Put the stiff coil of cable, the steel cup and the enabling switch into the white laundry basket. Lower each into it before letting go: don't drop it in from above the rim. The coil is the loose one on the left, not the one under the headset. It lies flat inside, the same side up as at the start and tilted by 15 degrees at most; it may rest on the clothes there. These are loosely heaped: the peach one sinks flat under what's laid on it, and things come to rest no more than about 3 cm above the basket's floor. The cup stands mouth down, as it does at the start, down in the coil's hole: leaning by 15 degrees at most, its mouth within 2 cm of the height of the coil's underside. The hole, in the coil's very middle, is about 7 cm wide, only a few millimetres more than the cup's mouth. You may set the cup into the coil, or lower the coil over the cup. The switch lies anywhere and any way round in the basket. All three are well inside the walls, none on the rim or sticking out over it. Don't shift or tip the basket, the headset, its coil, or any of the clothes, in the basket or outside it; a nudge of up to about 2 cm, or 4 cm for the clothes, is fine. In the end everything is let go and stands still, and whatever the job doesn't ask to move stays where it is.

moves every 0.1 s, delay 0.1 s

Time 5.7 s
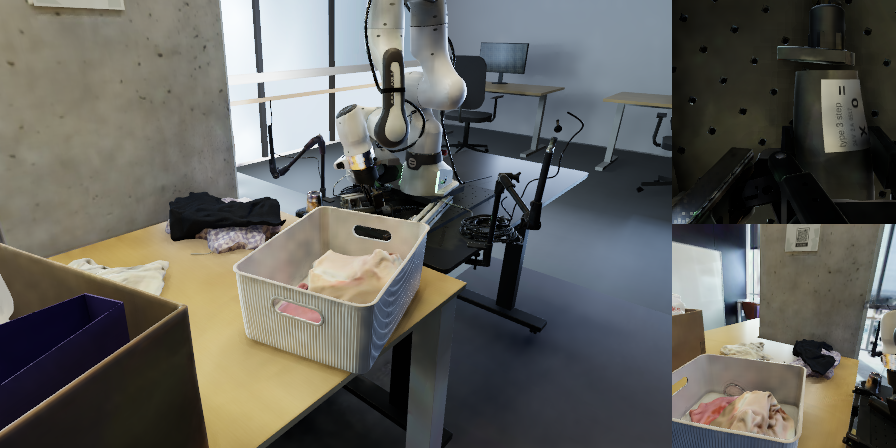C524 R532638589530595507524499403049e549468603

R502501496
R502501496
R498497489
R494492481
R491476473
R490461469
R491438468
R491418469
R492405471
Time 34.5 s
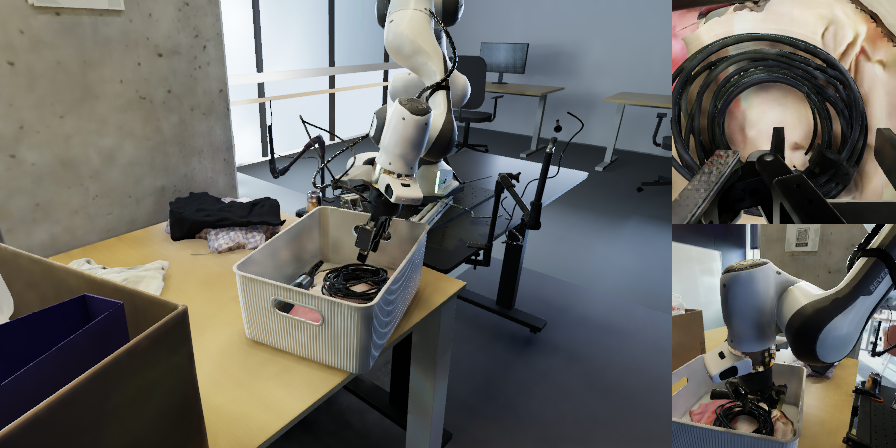C524 R515612477477597509546503589060e552484570

R499420525503499497505
R495441544501513495505
R492459560498526493500
R487479579495543491500
R484490592493556491500
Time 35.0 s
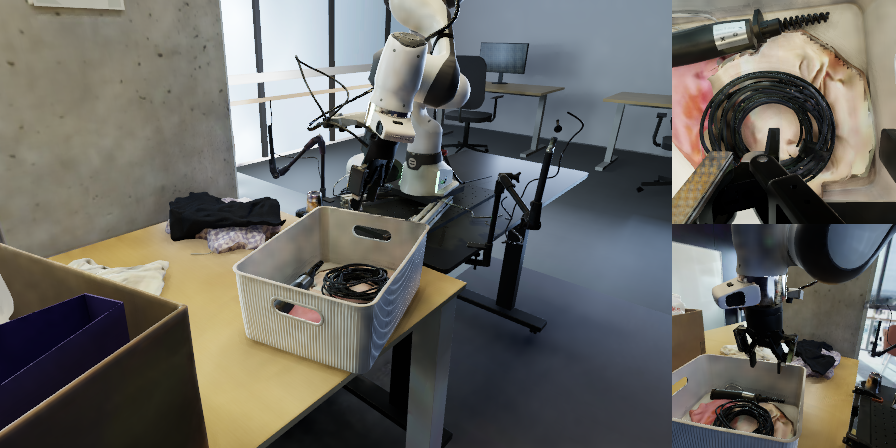C524 R511588488481598510564505577066e557473586

R484495599492563491500
R485496599490566491500
R487496597490560493505
R487496596490553494505
R488497595492545497505
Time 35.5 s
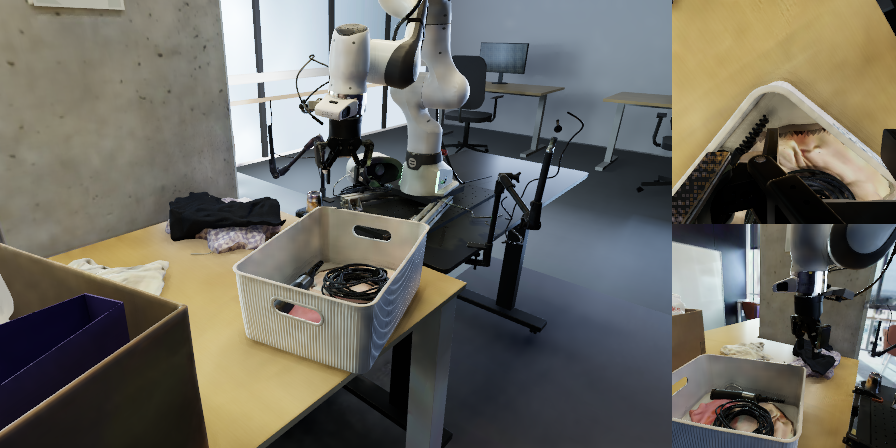C524 R499587522497600509600502509071e561466604

R488497593493541498500
R488497592494542500500
R487497590495545500500
R486498589495550501500
R484500588496553502500
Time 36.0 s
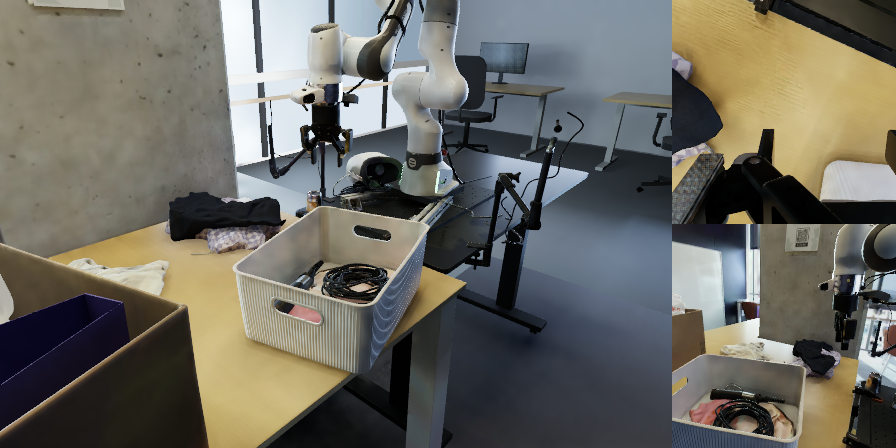C524 R490586556501600505588501453072e568463621

R485509587496556502500
R486517587497557503500
R491532582498555503506
R495544577498551502506
R498553567498542501506
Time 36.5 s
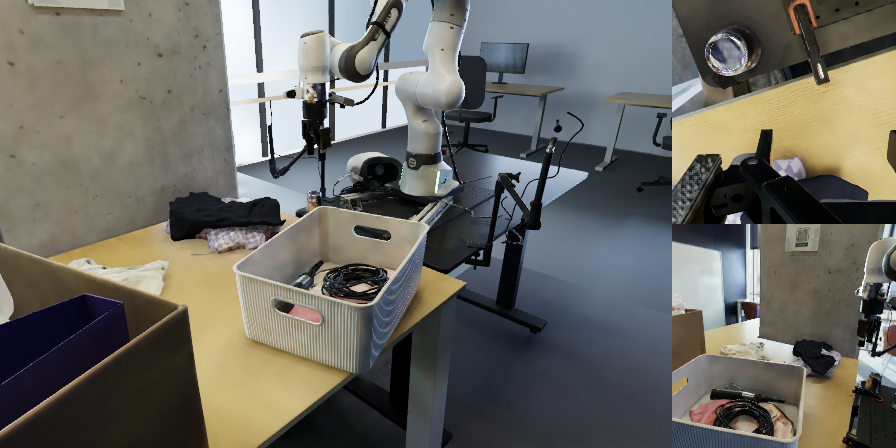C524 R482593589500600500535500406079e572463627

R499558560499534501500
R498558545500521500500
R497556532501511499500
R497546520501505499500
R497536513501503499500
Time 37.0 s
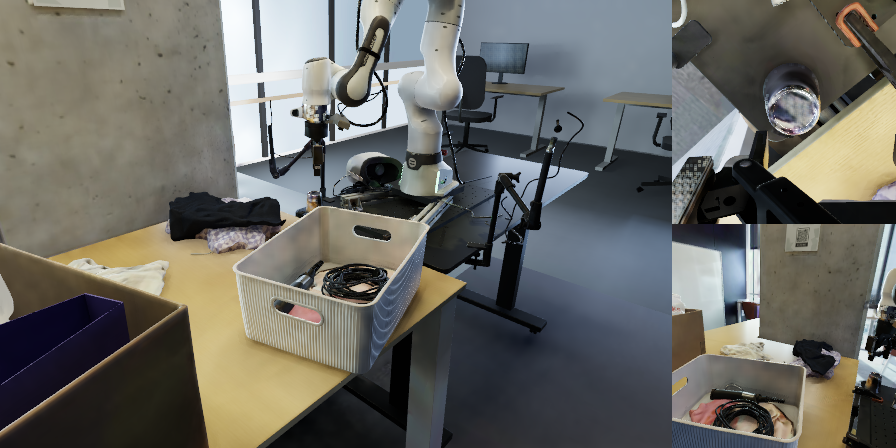C524 R481612605498600499507499400080e563463624

R498523508
R498513506
R497506504
R497502503
R497501503
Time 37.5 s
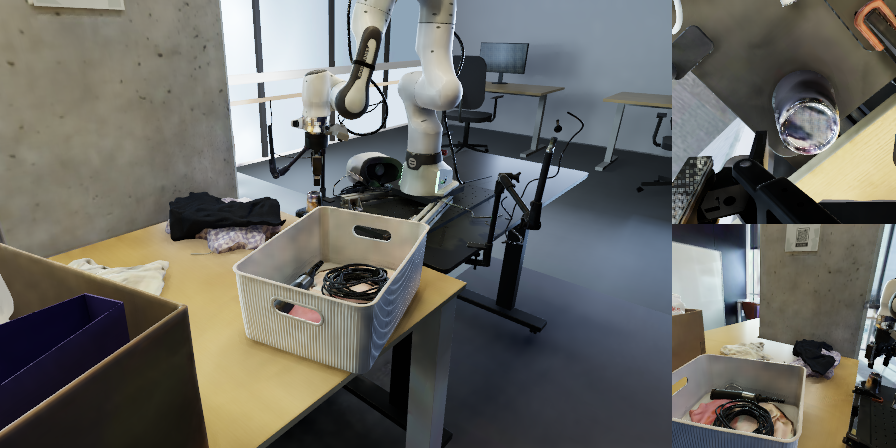C524 R481617606498600500505500400080e556464620

R498501503
R498502503
R499502503
R499502503
R499502503
R499502503
R499502503
R499502503
R499502503
R499501502
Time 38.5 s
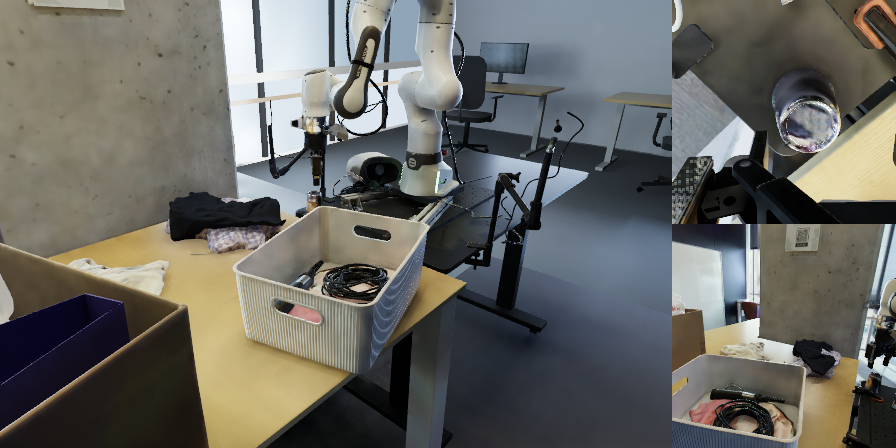C524 R481618607498600499505499400080e555464620

hold
hold
hold
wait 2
R500509503
R499518505
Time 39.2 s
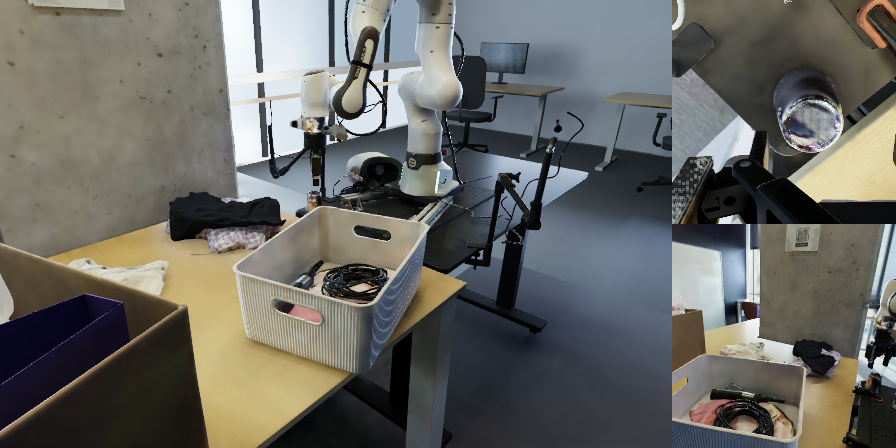C524 R481618607499600499505499400080e553465619

R498527505
R498534505
R499533503
R498531500
R498522498501499500460
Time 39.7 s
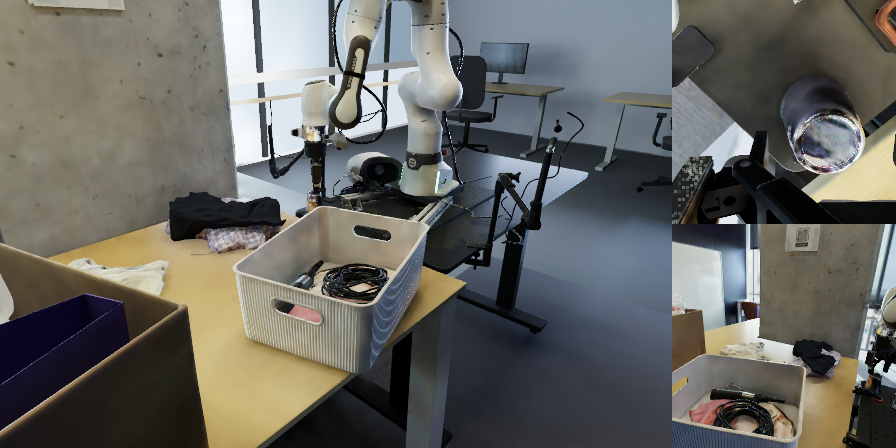C524 R481628609499600499505499400080e545467615

R497513498501499500460
R497506498500499500460
R497502498500499500460
R498500498500500501460
R499500498500500501460
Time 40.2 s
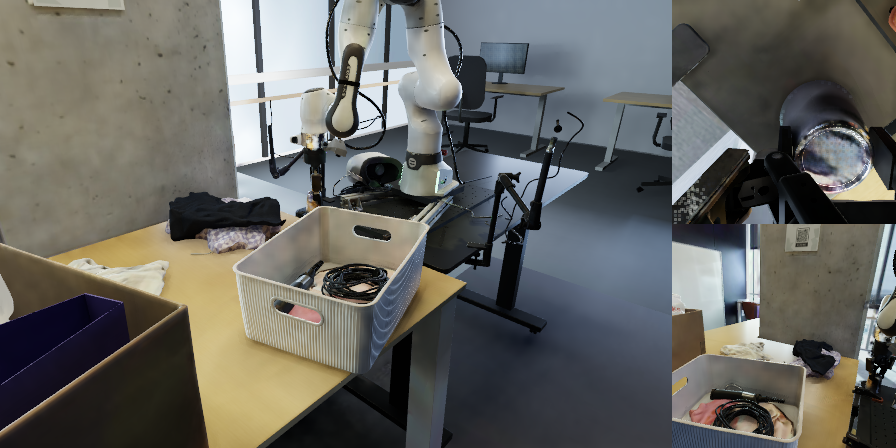C524 R481631609500600500506500400052e540470612

R499500498500500501460
R499500498500500501460
R499500498
R499500498
R499500498
R499490497
R498481496
R498460492
R499441488
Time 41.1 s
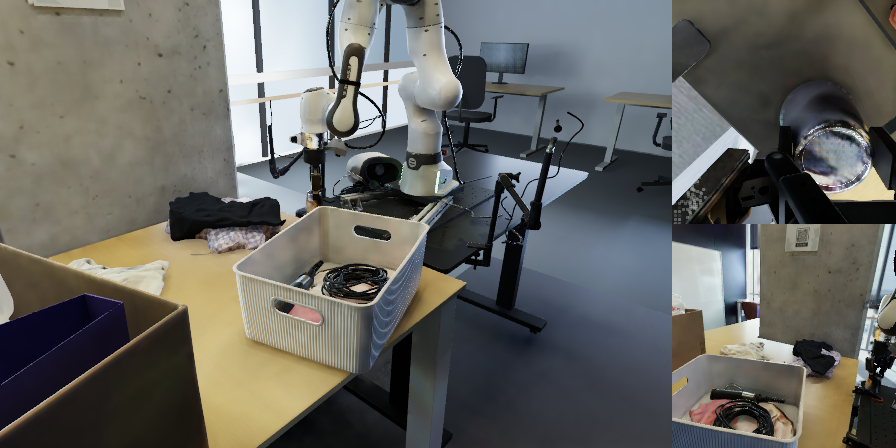C524 R479629609498600501507501400052e544468614

R504427472
R508420459498502499490
R511420446
R513423438
R515430433
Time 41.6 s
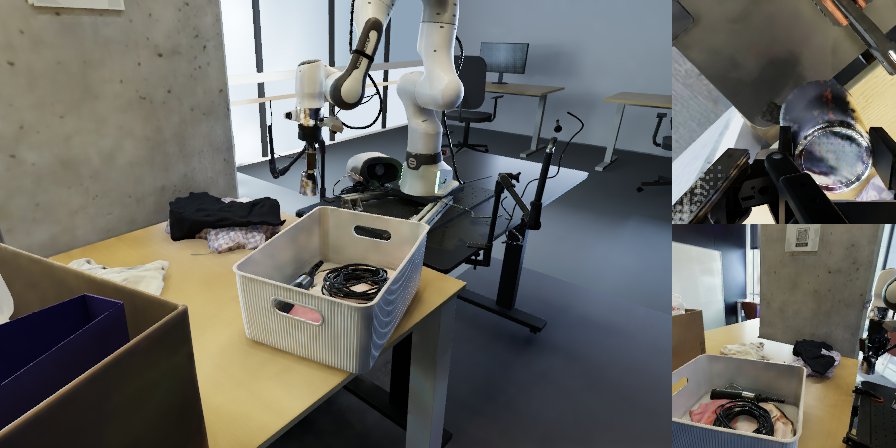C524 R477605594498600498507499400052e562463622

R516436432
R519447429
R521456425501502497490
R525470421501502497490
R527480419502503497490
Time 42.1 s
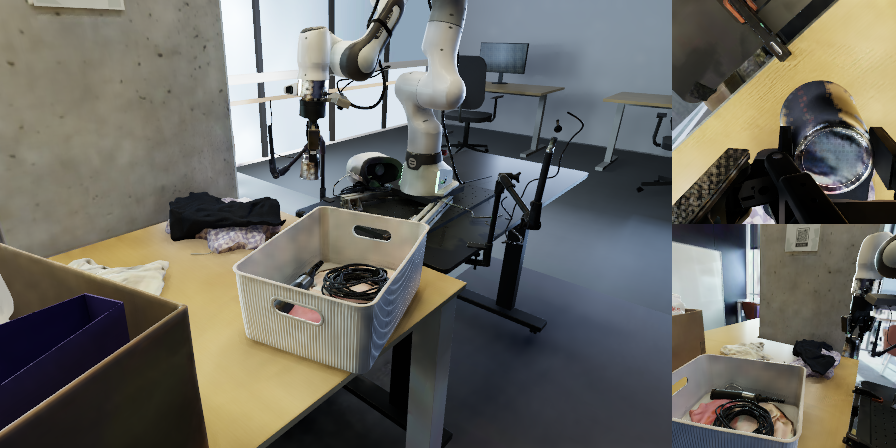C524 R481585566496600497508498400052e571462623

R528490418502503497490
R528497417503503496490
R527500416503503496490
R526501416503503496490
R525501415503503496490
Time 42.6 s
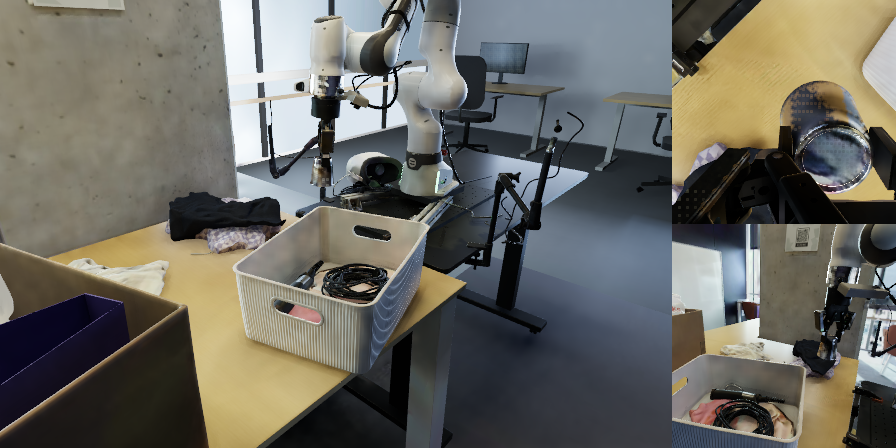C524 R491582533496600497508497400052e567463614

R525501415503503496490
R524500414503503496490
R524500414504503497490
R523500414504503497490
R522501414504503498490
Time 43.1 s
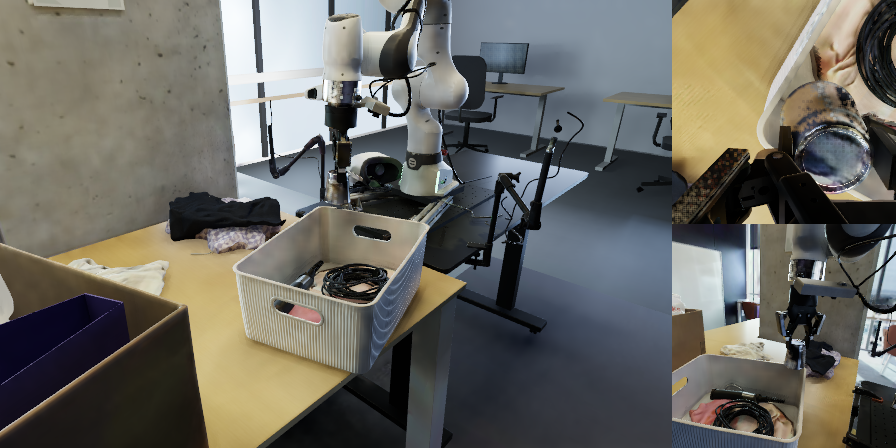C524 R502582501499600495508495400052e558468598

R518509420505502499490
R515516426505502500490
R510533441506502500490
R506546453505503501490
R502552469505503501490
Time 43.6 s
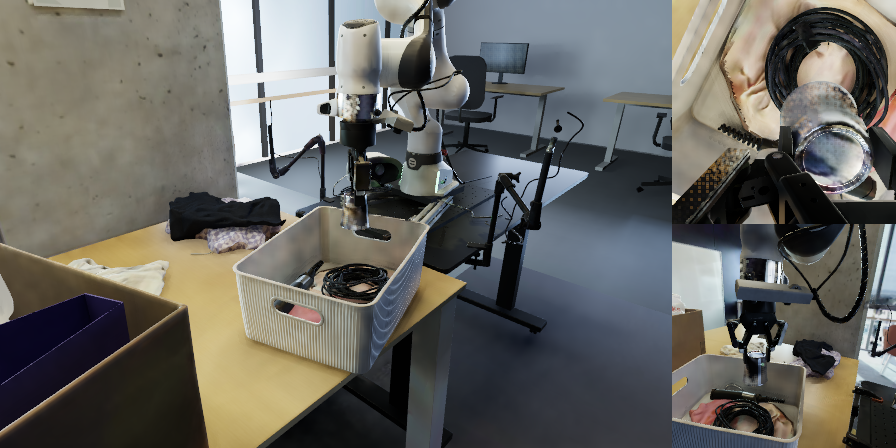C524 R509589474501600496508496400052e550477581

R499551478504502502490
R497539485503502502490
R496528490503502503490
R495513494502502503490
R496503496502502504490
